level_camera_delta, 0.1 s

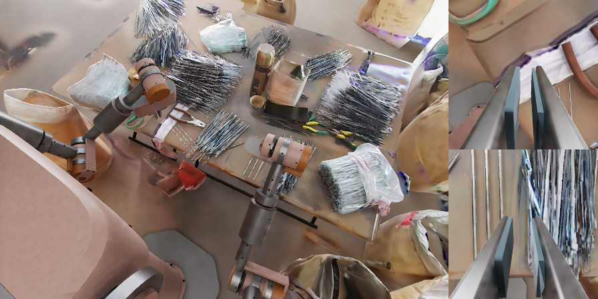R 155 745 397, 21 91 37, 87 0 -49, 12. L -234 752 580, -14 96 23, 86 0 51, 7. Camera 837, 0 86 50, 100 0 0

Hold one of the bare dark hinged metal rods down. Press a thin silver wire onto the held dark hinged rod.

R486508552488497506501 L529507482505493504499
